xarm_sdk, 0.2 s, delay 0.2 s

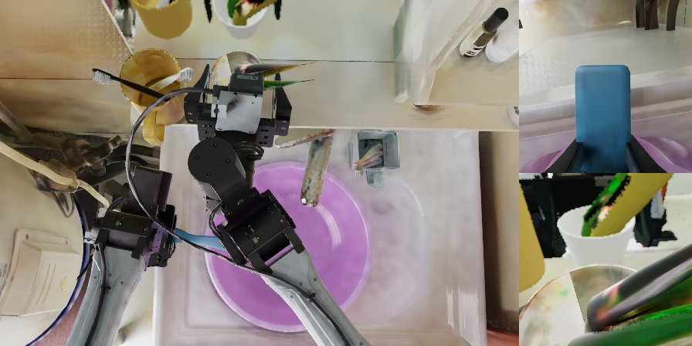R 561 32 345, 97 -6 -22, -7 -100 -3, 94. L 361 181 81, 8 -1 -100, 99 -13 8, 25. Camera 290 -2 1139, 17 1 -99, 1 -100 -1
right.set_servo_cartesian([560.8, 32.4, 344.5, -171.8, -77.4, -12.0])
right.set_gripper_position(817)
left.set_servo_cartesian([361.4, 181.5, 81.5, 175.4, 0.1, 82.8])
left.set_gripper_position(218)

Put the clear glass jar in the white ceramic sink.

right.set_servo_cartesian([559.6, 34.4, 340.3, -175.2, -76.4, -8.1])
right.set_gripper_position(738)
left.set_gripper_position(0)
